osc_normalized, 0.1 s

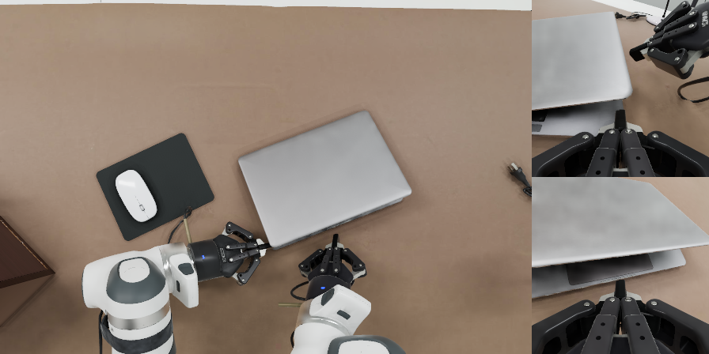R 410 -133 55, 68 -25 -69, 4 -93 38, 0. L 401 1 37, 17 -92 -36, -94 -26 21, 0. Camera 454 20 879, 11 -2 -99, -1 -100 1

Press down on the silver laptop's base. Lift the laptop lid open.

[0.012, 0.006, -0.006, 0.000, 0.000, 0.000, 1.00, 0.002, -0.008, -0.023, 0.000, 0.000, 0.000, 1.00]
